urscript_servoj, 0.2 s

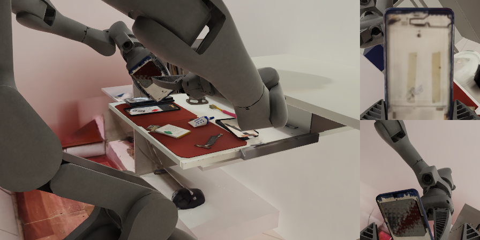R joints -40 -65 -84 -80 54 61 55, 409 -56 191, 1 100 -4, 90 1 44, 93. L joints 42 50 63 -63 -34 -60 -71, 435 53 123, -14 -93 -35, -72 34 -60, 74. Camera -140 -875 389, 55 77 -33, 82 -58 0
servoj([-0.7053, -1.1431, -1.4605, -1.3939, 0.9511, 1.0672, 0.9635]) # right
rq_move(57) # right
servoj([0.7276, 0.8712, 1.1061, -1.0960, -0.5937, -1.0533, -1.2413]) # left
rq_move(98) # left

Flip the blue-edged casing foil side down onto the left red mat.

servoj([-0.7202, -1.2566, -1.4603, -1.5102, 0.8832, 1.0271, 0.8428]) # right
rq_move(53) # right
servoj([0.6539, 0.8531, 1.1166, -1.0809, -0.5294, -1.0572, -1.2741]) # left
rq_move(112) # left
